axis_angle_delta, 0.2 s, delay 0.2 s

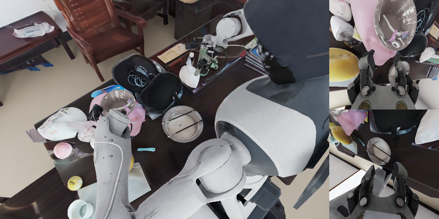R 365 -117 302, 11 44 -89, 15 -89 -42, 50. L 446 325 226, 51 -22 -83, 27 -88 39, 51. Camera 15 410 982, 38 -33 -87, -65 -76 0

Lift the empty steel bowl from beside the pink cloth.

right position: 0.0 0.0 0.0
left position: 1.5 1.3 0.3; rotation: -0.20 0.21 0.96 8.6; gripper: 5.5
